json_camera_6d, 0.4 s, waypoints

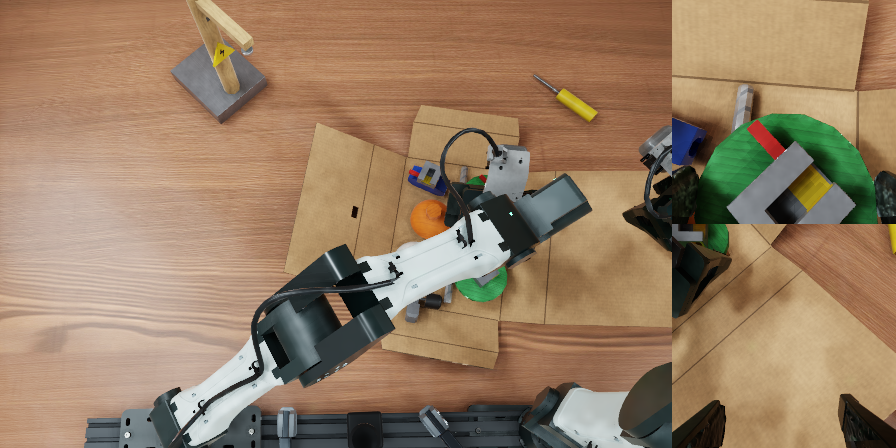R 400 -27 738, -26 -5 96, 77 -61 17, 57. L 234 -42 886, 9 -34 94, 99 10 -6, 78. Camera 890, -5 -32 -95
{"right": {"position": [0.400, -0.027, 0.738], "rotation": [-0.582, -0.788, -0.201, 0.770, -0.614, 0.175], "gripper": 0.057}, "left": {"position": [0.234, -0.042, 0.886], "rotation": [0.079, -0.935, -0.347, 0.993, 0.104, -0.056], "gripper": 0.078}}

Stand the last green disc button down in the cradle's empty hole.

{"right": {"position": [0.400, -0.027, 0.738], "rotation": [-0.583, -0.788, -0.201, 0.770, -0.614, 0.175], "gripper": 0.057}, "left": {"position": [0.234, -0.042, 0.886], "rotation": [0.079, -0.935, -0.346, 0.993, 0.105, -0.056], "gripper": 0.090}}
